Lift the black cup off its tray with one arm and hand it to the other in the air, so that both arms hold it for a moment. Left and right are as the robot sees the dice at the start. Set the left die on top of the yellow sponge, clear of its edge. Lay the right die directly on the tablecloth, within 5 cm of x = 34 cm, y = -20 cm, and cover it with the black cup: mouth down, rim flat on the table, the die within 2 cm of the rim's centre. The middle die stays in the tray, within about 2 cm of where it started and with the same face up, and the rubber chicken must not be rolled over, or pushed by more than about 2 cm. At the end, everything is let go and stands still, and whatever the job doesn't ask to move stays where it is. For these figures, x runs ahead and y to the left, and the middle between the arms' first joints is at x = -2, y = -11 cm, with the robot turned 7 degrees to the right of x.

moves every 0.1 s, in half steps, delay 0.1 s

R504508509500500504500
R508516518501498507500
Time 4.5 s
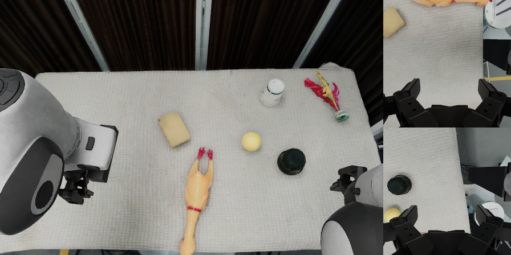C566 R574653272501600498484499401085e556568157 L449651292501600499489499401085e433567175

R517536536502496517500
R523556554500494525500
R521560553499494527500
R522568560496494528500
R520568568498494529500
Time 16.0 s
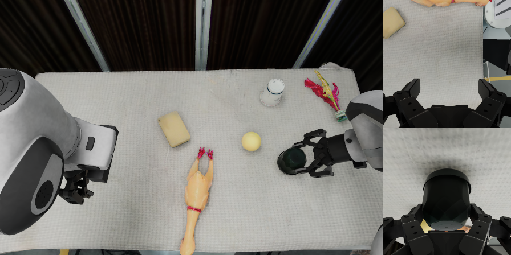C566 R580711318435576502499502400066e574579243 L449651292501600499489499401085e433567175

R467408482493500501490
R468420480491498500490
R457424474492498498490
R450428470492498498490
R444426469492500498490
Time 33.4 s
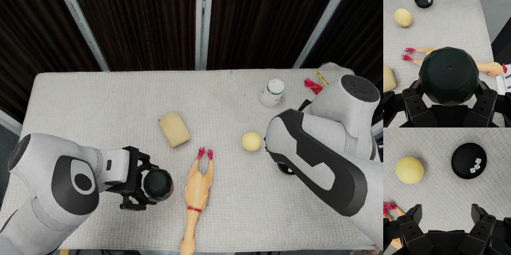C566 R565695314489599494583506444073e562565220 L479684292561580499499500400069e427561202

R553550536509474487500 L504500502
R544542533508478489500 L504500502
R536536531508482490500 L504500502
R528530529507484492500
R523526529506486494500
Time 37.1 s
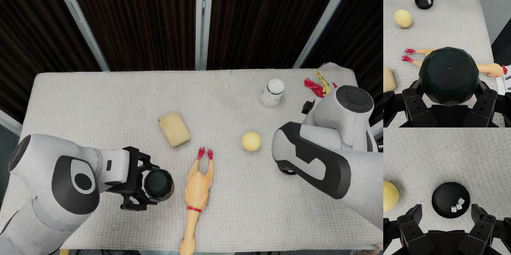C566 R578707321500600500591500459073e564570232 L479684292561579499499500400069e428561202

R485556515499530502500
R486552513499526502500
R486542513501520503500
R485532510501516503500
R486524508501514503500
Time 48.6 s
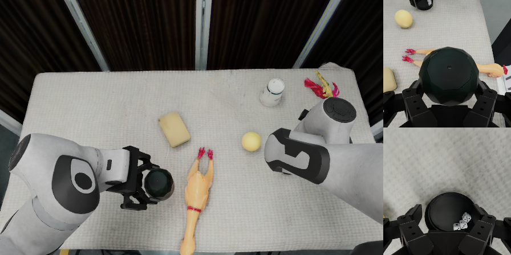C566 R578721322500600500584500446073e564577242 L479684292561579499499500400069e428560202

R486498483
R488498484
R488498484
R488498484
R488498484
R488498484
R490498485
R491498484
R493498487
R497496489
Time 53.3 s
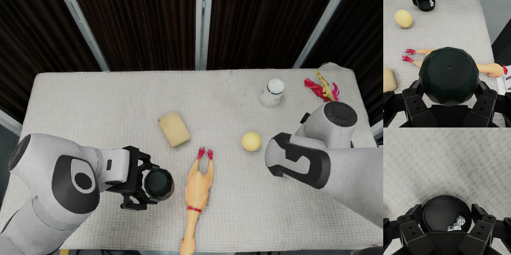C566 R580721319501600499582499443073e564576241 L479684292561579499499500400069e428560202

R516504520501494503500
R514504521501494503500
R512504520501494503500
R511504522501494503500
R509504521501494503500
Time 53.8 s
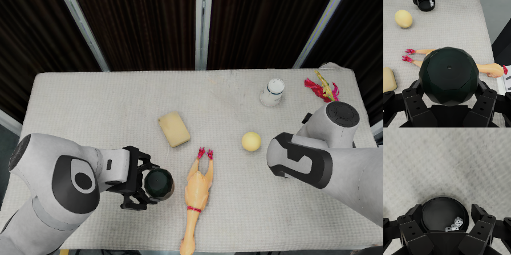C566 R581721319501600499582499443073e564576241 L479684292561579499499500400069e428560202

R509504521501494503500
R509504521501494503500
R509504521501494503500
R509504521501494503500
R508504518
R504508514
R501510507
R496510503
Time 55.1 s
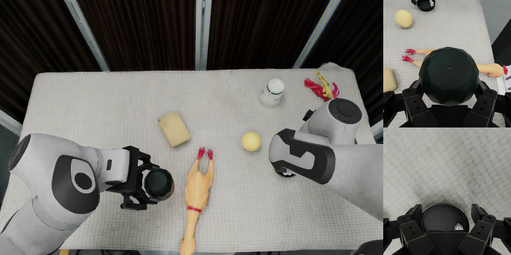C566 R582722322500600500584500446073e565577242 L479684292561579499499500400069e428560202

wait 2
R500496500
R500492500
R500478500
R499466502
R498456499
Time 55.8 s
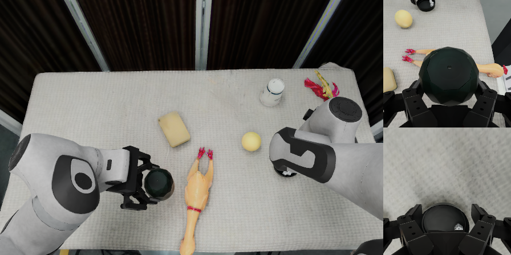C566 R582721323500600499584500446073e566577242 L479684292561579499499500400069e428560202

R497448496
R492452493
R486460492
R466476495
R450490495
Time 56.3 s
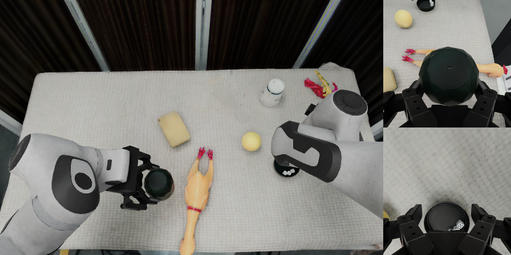C566 R581716324499600500584501446073e565575240 L479684292561579499499500400069e428560202

R453494495
R455504494
R464512494
R472516494500506496500
R482520492500506496500
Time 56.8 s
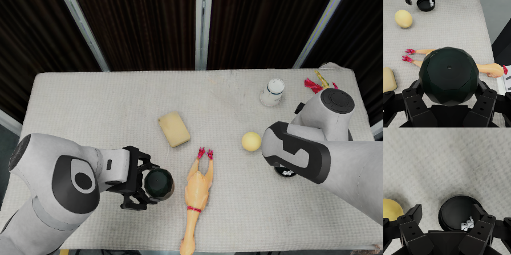C566 R573717324498600499585501447073e564575240 L479684292561579499499500400069e428560202

R489522494502506496500
R495522497502504496500
R496522498502504496500
R496516498504504497500
R496514500505504496500
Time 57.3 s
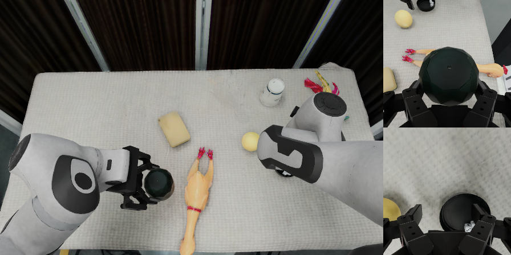C566 R572721323498600498585500447073e563577242 L479684292561579499499500400069e428560202

R496512500505504496500
R496508498504504497500
R496506498504506497500
R496502498504506497500
R496500500504506497500
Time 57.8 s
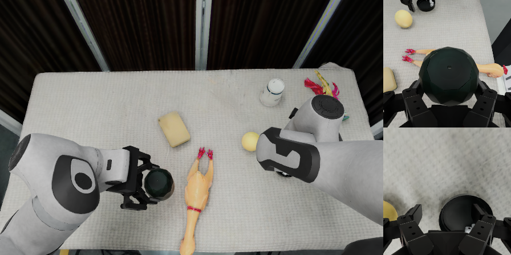C566 R572723323499600498585500447073e563578243 L479684292561579499499500400069e428560202

R496498498504506497500
R496498498504506497500
R496498498504506497500
R496498500504506497500
R496498498504506497500
R495500497
R496500495
R496500495
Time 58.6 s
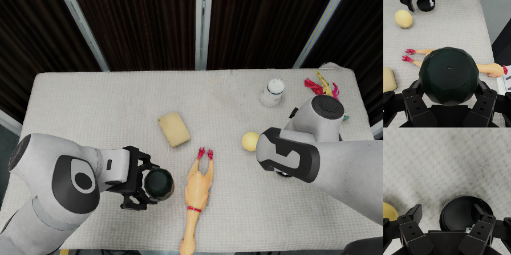C566 R572723324499600499584500446073e563578243 L479684292561579499499500400069e428560202

R496500495
R499500497
R504500497
R509500500
R516500504
R521500507
R526500510
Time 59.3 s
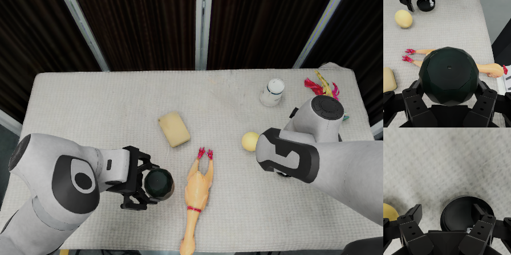C566 R573723324499600500584501445073e563578243 L479684292561579499499500400069e428560202

R532500513
R533502516
R532502517
R529502518
R524502515
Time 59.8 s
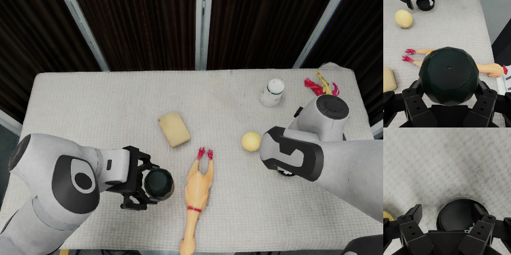C566 R576723325499600500582501443073e564578244 L479684292561579499499500400069e428560202

R518502512498494499500
R512500507498494499500
R510498503498494499500
R507496499498494499500
R505494496
R506494489498496499500
R507492483498498499500
R506492481
R506492476
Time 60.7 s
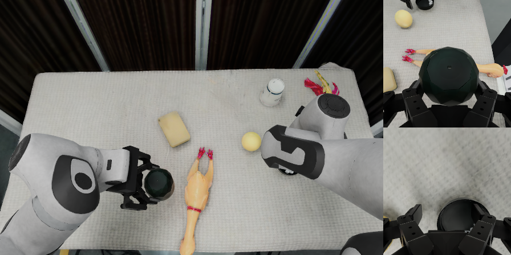C566 R577723326499600500582501443073e564579244 L479684292561579499499500400069e428560202

R508490473498502499500
R510488474
R510484474
R509482475501504498500
R507480479
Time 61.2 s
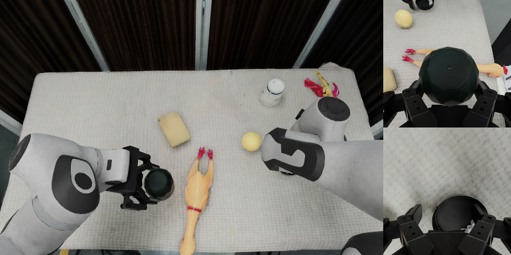C566 R577724323499600499582500443073e564579244 L479684292561579499499500400069e428560202

R506480481
R506480485
R505482487
R507482488
R507482488
R507482488
R505482487
R505482487
R504484489
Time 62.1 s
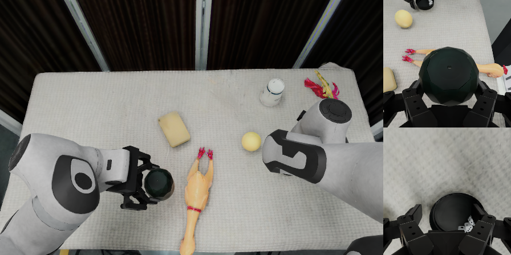C566 R577723322500600499581500442073e564578243 L479684292561579499499500400069e428560202

R503486490
R503490490
R502490492
R504490493
R504490493
R504490493
R504490493
R504490493
R502492492
R501494494
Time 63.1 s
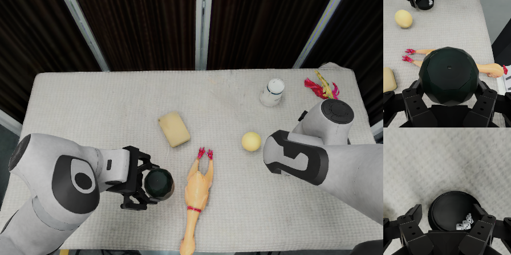C566 R578722321500600499581500441073e564577242 L479684292561579499499500400069e428560202

R500496496
hold
hold
hold
hold
R500494500
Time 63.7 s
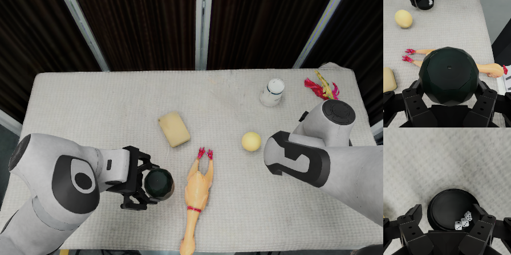C566 R578722321500600499581500441073e564576241 L479684292561579499499500400069e428560202

R500488500
R498482499
R496478498
R488482493
R482488488
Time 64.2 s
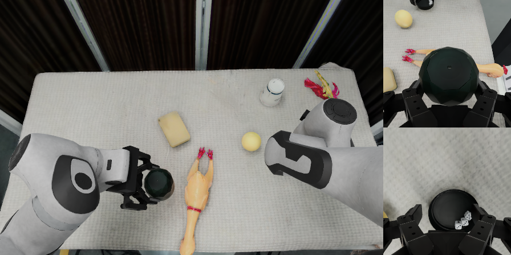C566 R578720321500600501581500441073e564575240 L479684292561579499499500400069e428560202

R481494485
R484504487
R491512491
R497516494
R500518496
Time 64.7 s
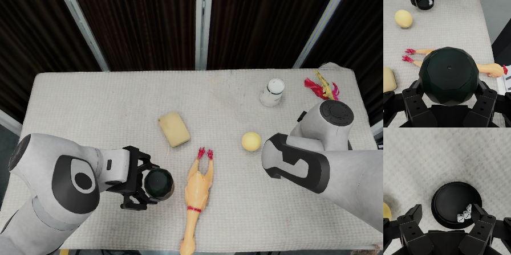C566 R576719320500600500581500442073e564574239 L479684292561579499499500400069e428560202

R501520498
R502518501
R503516504
R502516505
R502514508
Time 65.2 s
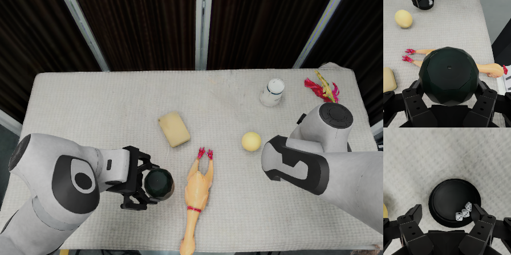C566 R576720318500600500581500441073e564575239 L479684292561579499499500400069e428560202

R502514508
R502512508
R502512508
R502512508
R502512508
R502512508
R501510507
R501508507
R501504510
R501500510
R501500510
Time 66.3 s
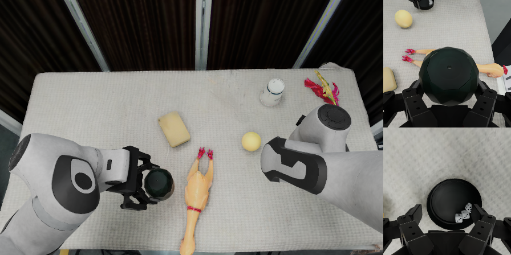C566 R576722318500600499581499442073e564575240 L479684292561579499499500400069e428560202

R501500510
R500500509
R500500509
R500500509
R501500510
R500500509
R501500507
R501500507
R500500504
R500500504
R500500504
R500500504
R500500504
R500500504
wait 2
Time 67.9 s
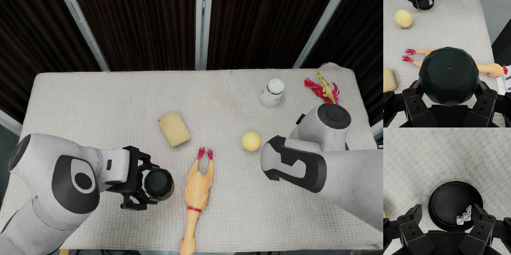C566 R576722319501600500581499442073e564576241 L479684292561579499499500400069e428560202

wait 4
R499504497
R498508499
R498512499
R497514501
R499512502
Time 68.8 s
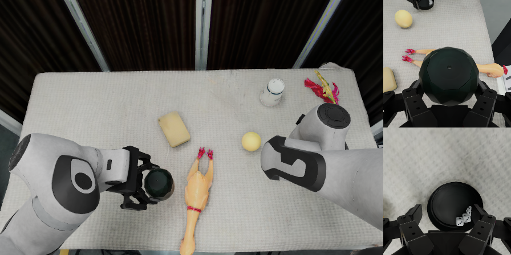C566 R576723319500600499581499441073e564576241 L479684292561579499499500400069e428560202

R498508504
R494506506502500501493
R490504510502500501493
R489502512502500501486
R488502509502500501492
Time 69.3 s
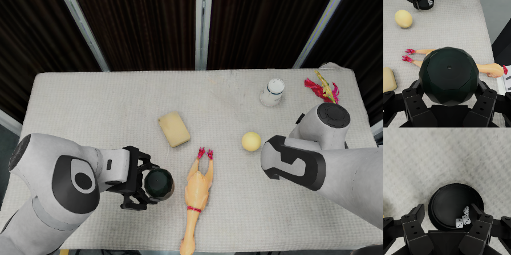C566 R576723320500600499581499441065e564576241 L479684292561579499499500400069e428560202

R488502509499500502486
R487504507499500502493
R487504507499500502487
R488506505499500502493
R488506505500500500487
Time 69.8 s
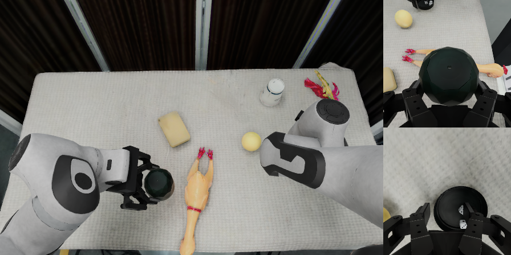C566 R575721322500600500581500442043e564576242 L479684292561579499499500400069e428560202

R488506505500500500493
R490506501500500500493
R492506498
R494504494
R495500493
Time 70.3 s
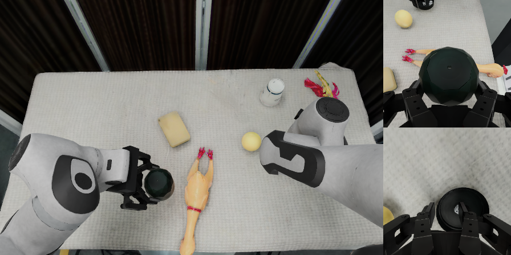C566 R575721322500600500582500442036e564576241 L479684292561579499499500400069e428560202

R496490491
R496480491
R496466491499498502490
R497454489500496500490
R500452488500482500492
R503454486500468500500
R506464481500454500500
R510472478501446498500
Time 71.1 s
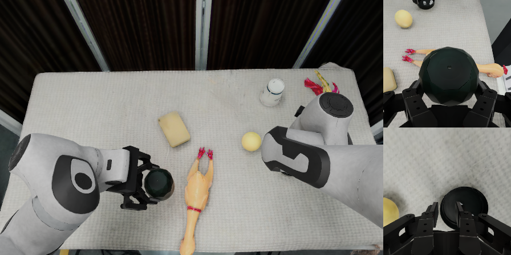C566 R575716323499600499587500452026e564575239 L479684292561579499499500400069e428560202

R512478474501442498500
R512480470501442498500
R510480469501442498500
R509478466501440498500
R508484468501450498500
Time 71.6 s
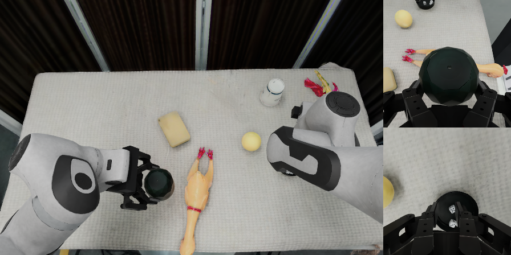C566 R577715322499600499599501485026e566574238 L479684292561579499499500400069e428560202

R506490469501458498500
R504494472501470498500
R500498475501480498500
R498502478501488498500
R499502481502492496500
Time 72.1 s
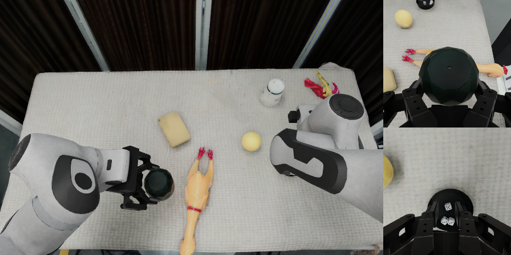C566 R578716320499600499600501501026e568573237 L479684292561579499499500400069e428560202

R500500484502494496500
R501500487504494497500
R500498488504494497500
R500498488504494497500
R501498487504494497500
R501498487504494497500
R501498487504494497500
R502498488504496497500
R501498489504496497500
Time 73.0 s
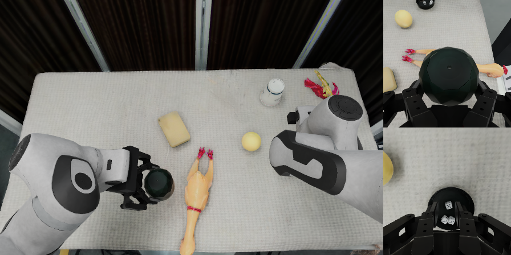C566 R578716320499600499600501502026e568573237 L479684292561579499499500400069e428560202

R500496488
R501496489
R500494491
R500494491
R502502492
R504510493
R506518494
R505524496
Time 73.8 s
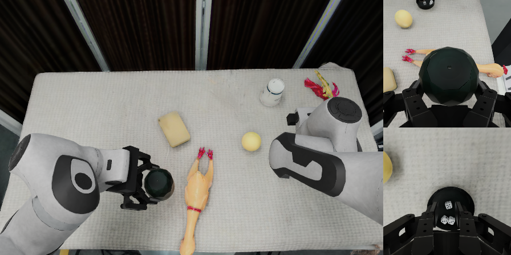C566 R578717319499600499600501502026e568574237 L479684292561579499499500400069e428560202

R506526497
R504524497
R504522497
R504520497
R502518496
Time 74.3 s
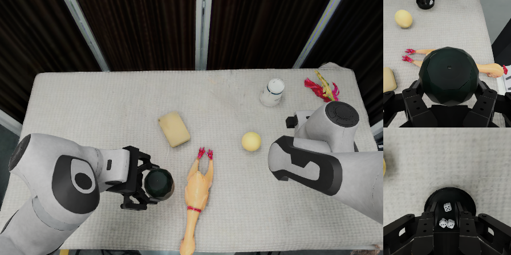C566 R578721319499600499600501502026e568575239 L479684292561579499499500400069e428560202

R504514497
R504508497
R503504499
hold
hold
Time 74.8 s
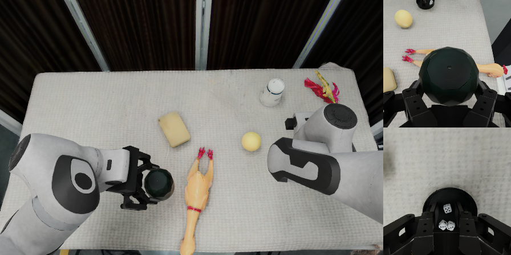C566 R578722318499600499600501502026e568576240 L479684292561579499499500400069e428560202

hold
hold
hold
R502502496
R500504496
R500502496
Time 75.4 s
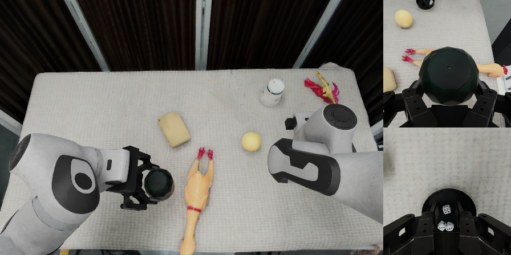C566 R579722319500600500600500503026e568576240 L479684292561579499499500400069e428560202

hold
hold
hold
hold
R500500500500498500474
R500500500500498500474
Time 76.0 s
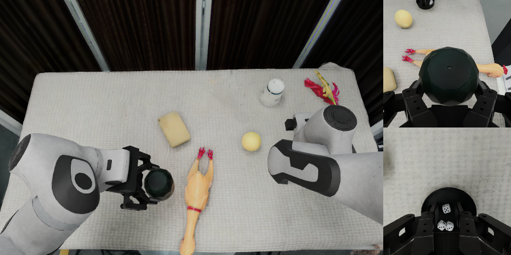C566 R579723318500600500600500504024e569576240 L479684292561579499499500400069e428560202

R500500500500500500476
R500500500500500500489
R500500500500500500488
R500500500500500500488
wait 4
R498494499
R500488500
R498468499
R496448498
R483418489
R471396475
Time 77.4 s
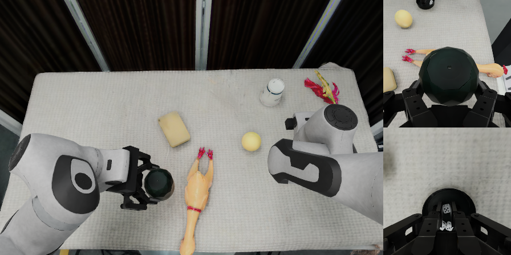C566 R578720319500600501600500505012e568574237 L479684292561579499499500400069e428560202

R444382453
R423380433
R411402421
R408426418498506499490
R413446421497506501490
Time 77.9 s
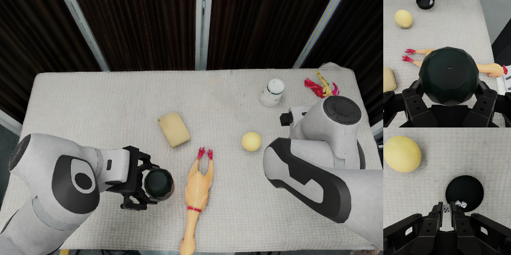C566 R567703312500600501600500507003e564566223 L479684292561579499499500400069e428560202

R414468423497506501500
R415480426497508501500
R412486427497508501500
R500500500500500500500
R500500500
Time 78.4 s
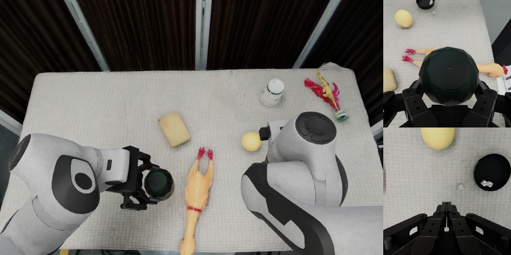C566 R553701302501600499600499508001e560563214 L479684292561579499499500400069e428560202

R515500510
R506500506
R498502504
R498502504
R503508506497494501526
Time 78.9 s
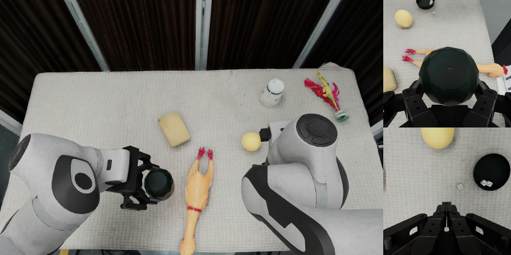C566 R555700303501600500600499508001e560563214 L479684292561579499499500400069e428560202

R509514509497488501526
R520530518497474501524
R531542526497464501512
R539550533497456501500
R541554538497454501500
